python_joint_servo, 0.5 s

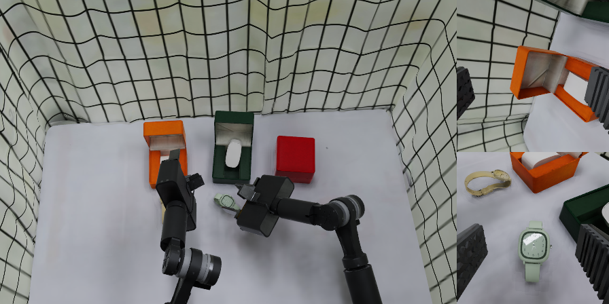R joints 114 -99 -99 -87 31 73 -43, 501 -10 101, 45 64 -62, 82 -58 0, 62. L joints 67 105 118 96 -154 66 52, 554 112 203, 88 -8 -46, -47 -22 -86, 75. Camera 77 54 1232, 44 -5 -90, -11 -99 0
right.servo_j([1.984, -1.725, -1.726, -1.515, 0.538, 1.272, -0.755])
right.gripper.move(0.062)
left.servo_j([1.162, 1.833, 2.063, 1.675, -2.685, 1.148, 0.905])
left.gripper.move(0.075)

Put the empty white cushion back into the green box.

finish()
